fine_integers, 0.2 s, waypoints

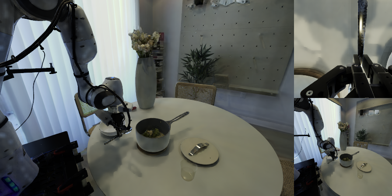R 448 76 74, 1 2 -100, -10 99 1, 8. Camera 190 -574 603, 53 75 -40, 81 -58 -1
44800,7628,7406,-1618,31248,240,801

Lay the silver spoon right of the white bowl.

45771,7902,3851,-384,31420,105,37
